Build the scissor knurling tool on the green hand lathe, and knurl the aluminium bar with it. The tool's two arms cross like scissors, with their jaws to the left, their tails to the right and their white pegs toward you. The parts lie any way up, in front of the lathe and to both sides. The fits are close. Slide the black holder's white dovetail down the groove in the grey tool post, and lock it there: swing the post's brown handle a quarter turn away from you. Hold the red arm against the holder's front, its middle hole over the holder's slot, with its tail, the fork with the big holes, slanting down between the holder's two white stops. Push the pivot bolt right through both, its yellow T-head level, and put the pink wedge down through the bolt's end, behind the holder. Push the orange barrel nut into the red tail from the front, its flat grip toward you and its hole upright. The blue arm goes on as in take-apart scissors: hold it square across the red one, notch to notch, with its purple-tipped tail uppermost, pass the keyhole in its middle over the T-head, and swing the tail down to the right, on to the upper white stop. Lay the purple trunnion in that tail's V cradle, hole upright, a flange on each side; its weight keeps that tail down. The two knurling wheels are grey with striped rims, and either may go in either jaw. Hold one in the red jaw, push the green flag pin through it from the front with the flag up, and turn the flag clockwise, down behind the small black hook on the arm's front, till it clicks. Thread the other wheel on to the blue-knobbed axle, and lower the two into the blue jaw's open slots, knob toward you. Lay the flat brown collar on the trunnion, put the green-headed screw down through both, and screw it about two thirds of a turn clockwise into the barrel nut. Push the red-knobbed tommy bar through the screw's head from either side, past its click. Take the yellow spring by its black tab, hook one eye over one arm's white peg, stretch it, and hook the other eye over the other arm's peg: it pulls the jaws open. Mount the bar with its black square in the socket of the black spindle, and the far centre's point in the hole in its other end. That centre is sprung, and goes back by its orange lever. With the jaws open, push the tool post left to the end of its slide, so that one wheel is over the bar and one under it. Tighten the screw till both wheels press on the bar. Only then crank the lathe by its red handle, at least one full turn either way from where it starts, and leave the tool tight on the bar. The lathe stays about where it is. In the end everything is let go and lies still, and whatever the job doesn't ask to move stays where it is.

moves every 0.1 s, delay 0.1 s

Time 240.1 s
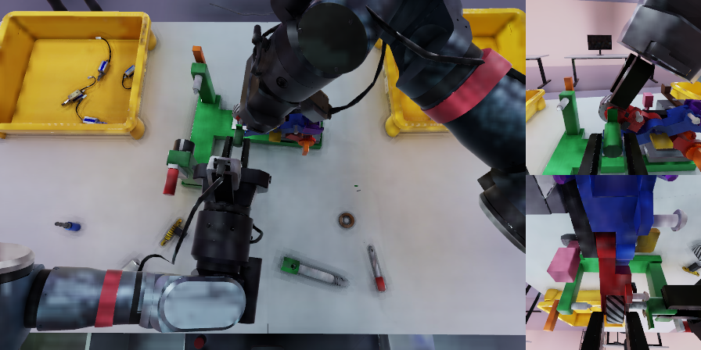C573 R495612312453588508488502401017e573564265 L493616302513499599599500487016e429584238

L501500503
L501500504
L501500504
L500500503
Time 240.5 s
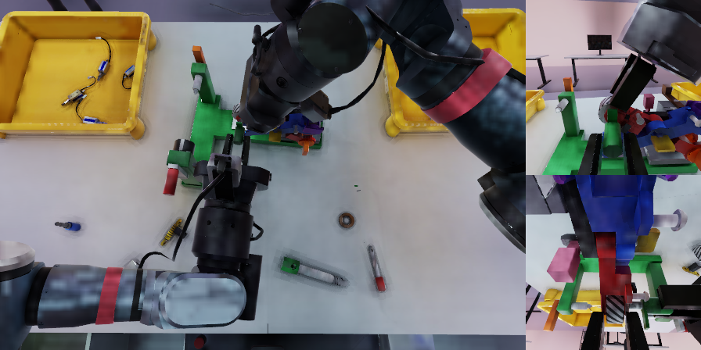C573 R495612312453588508488502401017e573564265 L494616303513499599599501487016e429584238

hold
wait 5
R500500500501500500514
R500500500501500500505
hold
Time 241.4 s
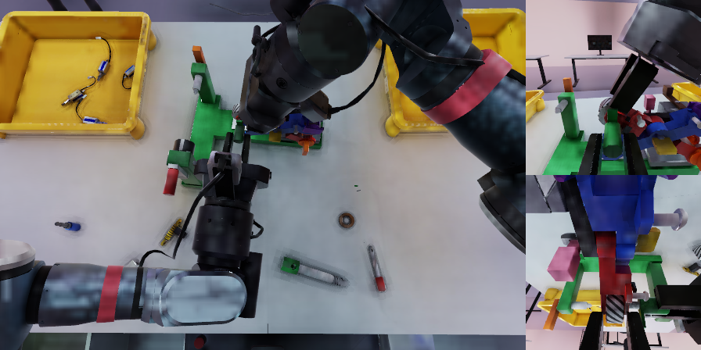C573 R494612312453588508488503401021e573564265 L494616303513499599599500487016e429584238

hold
hold
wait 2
R503494500
R506488499
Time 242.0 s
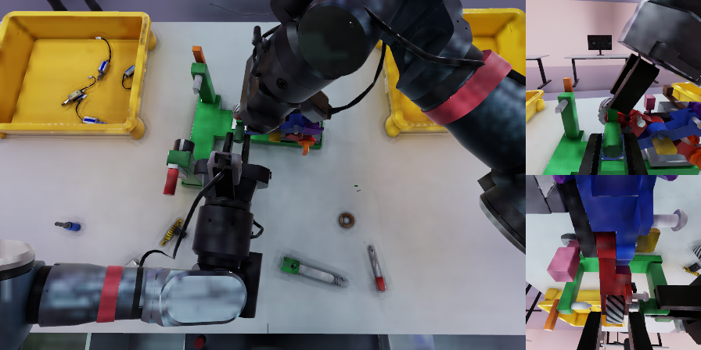C573 R495611311453588508488503401022e574564266 L494616303513499599599501487016e429584238

R509474500
R510463500
R505475502
R501492502
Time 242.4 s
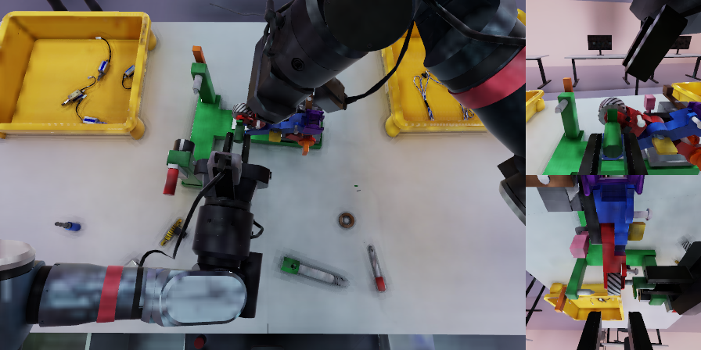C573 R498602311453588508488503401022e577561267 L494616303513499599599500487016e430584238

hold
hold
L500500500500499500506
L501500501
L501500502
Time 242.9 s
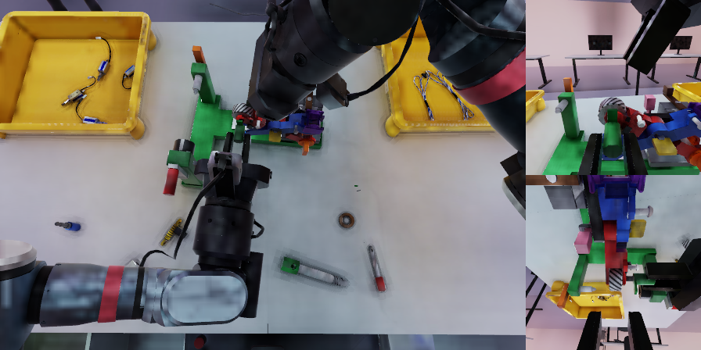C573 R498601311453588508488503401022e577561267 L494615303512499599599500488016e430584238

L500500503
L500500503
L500500503499500500500
L501500503
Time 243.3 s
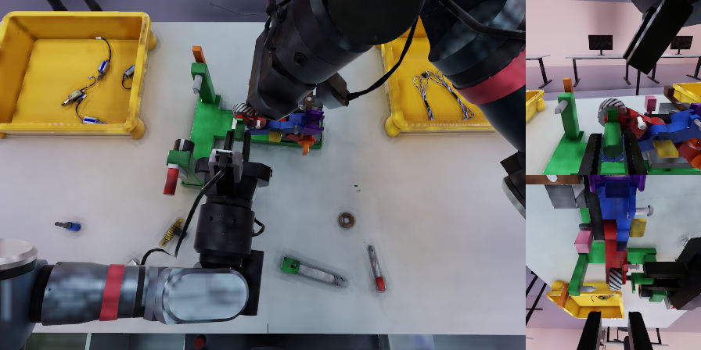C573 R498601311453588509488503401022e577561267 L494616304512499599599500488016e430584239

L501499502
L501499502
L501499503
L501499503
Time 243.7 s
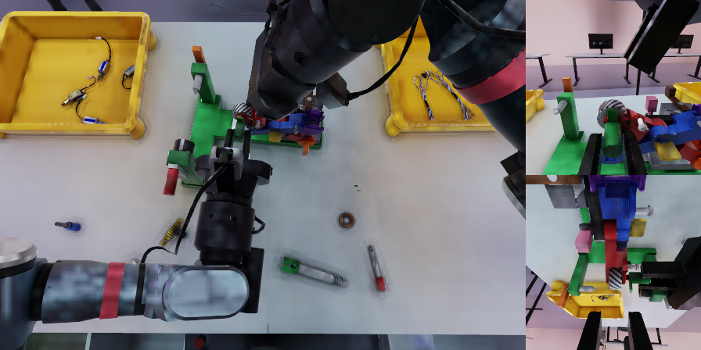C573 R498601311453588509488503401022e577561267 L494616305512500599599500488016e430584239

L501500503
L500500503
L500500503
L501500503
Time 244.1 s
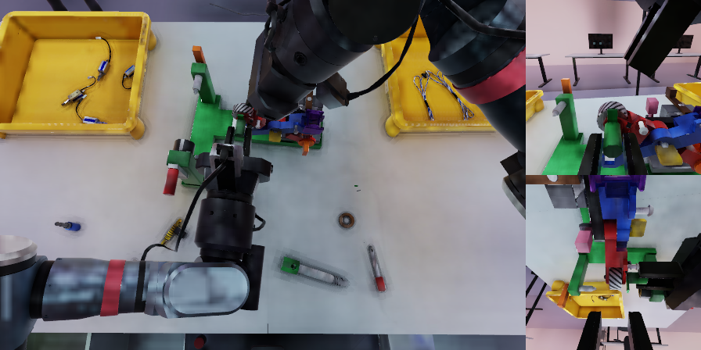C573 R498601311453588509488503401022e577561267 L494615306512500599599500488016e430584240

L500500503
L501500502
hold
hold
L500500500
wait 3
L500500500502500519490
L500500500505500539490
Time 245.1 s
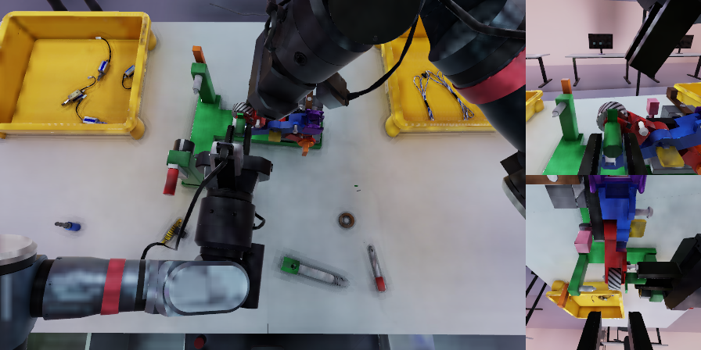C573 R498601311453588509488503401022e577561267 L494616306512500599599507488016e430584240

L501499500505500543490
L501500500505500543490
L502500500505501543490
L502500500505501543490
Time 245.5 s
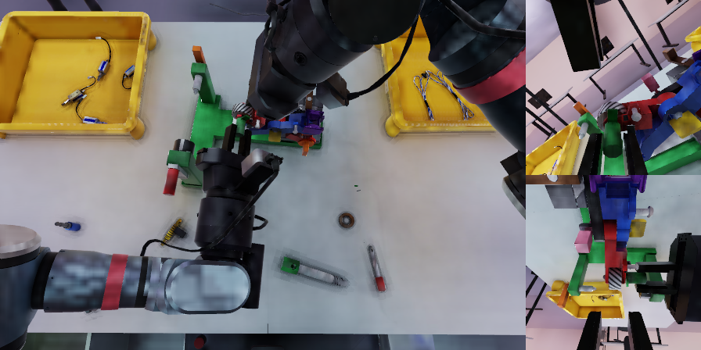C573 R498601311453588509488503401022e577561267 L493616306511500599574567492016e431583243

L502500500505501543490
L502500500505501543490
L503501500504501543490
L503501500504501543490
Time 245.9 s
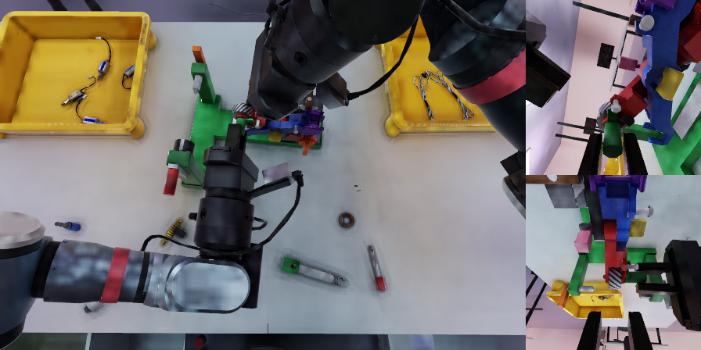C573 R498601311453588509488503401022e577561267 L493616306511500599507600500015e432581246

L504500499503501530490
L504499499502501518490e499502495
L504500498501501515490e498503493
L503501498501501514490
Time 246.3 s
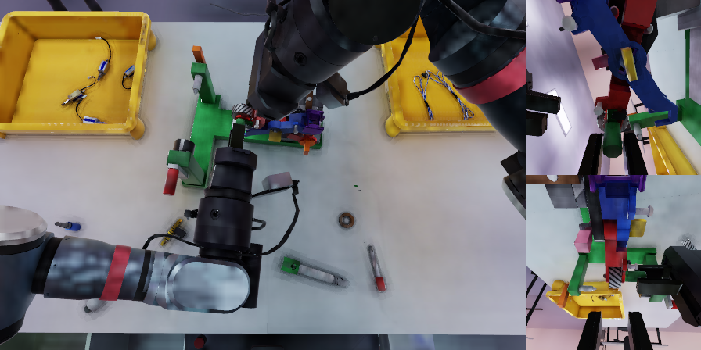C573 R498601311453588509488503401022e577561267 L493615306511499599472596504016e432581247

L504501498501501514490
L504501499501501515490
L504500499501501515490
L503502498501501515490e498502496
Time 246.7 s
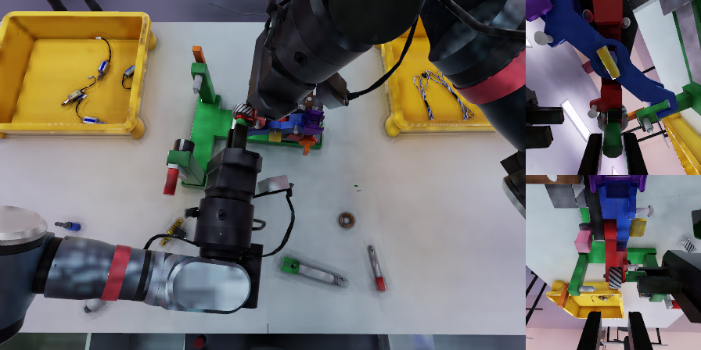C573 R498601311453588509488503401022e577561267 L493615306511499599449586507016e432581247

L500500500500500500490
L500500500500500500490
L501499500501500505490
hold
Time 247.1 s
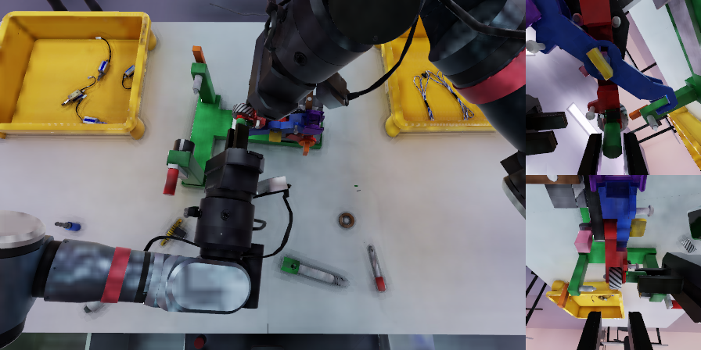C573 R498601311453588509488503401022e577561267 L493614306511498599444583508016e432581246

hold
hold
L500500500500500500516
L500500500500500500516
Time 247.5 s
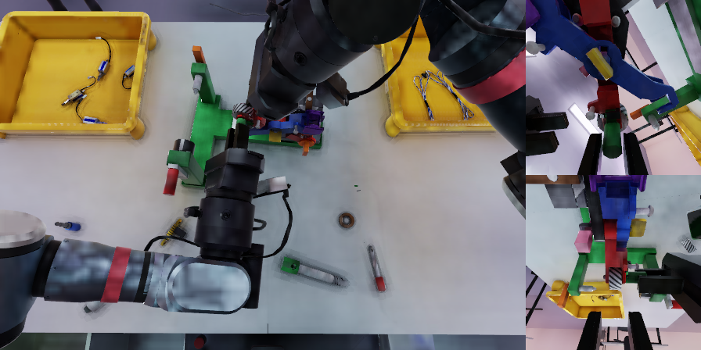C573 R498601311453588509488503401022e577561267 L493614306511498599444583508020e432581246

L500500500500500500511
hold
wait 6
L500501493e499501497
L498501479e497503491
